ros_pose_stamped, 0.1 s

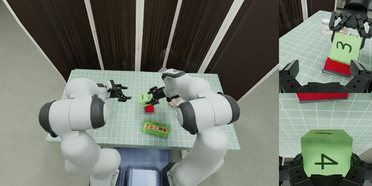R 477 -11 153, -4 79 -62, -100 -5 -1, 65. L 491 128 195, 32 -84 -43, -92 -38 4, 85. Camera -126 46 1135, 55 0 -83, 4 -100 2
right_pose: {position: {x: 0.4770, y: -0.0109, z: 0.1530}, orientation: {x: -0.654, y: 0.617, z: 0.316, w: 0.304}}
right_gripper: {position: 0.0654}
left_pose: {position: {x: 0.4914, y: 0.1280, z: 0.1955}, orientation: {x: 0.708, y: -0.461, z: 0.433, w: 0.313}}
left_gripper: {position: 0.0846}

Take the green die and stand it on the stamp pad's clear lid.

right_pose: {position: {x: 0.4816, y: -0.0214, z: 0.1294}, orientation: {x: -0.711, y: 0.653, z: 0.186, w: 0.186}}
right_gripper: {position: 0.0255}
left_pose: {position: {x: 0.4872, y: 0.1341, z: 0.2077}, orientation: {x: 0.777, y: -0.434, z: 0.396, w: 0.227}}
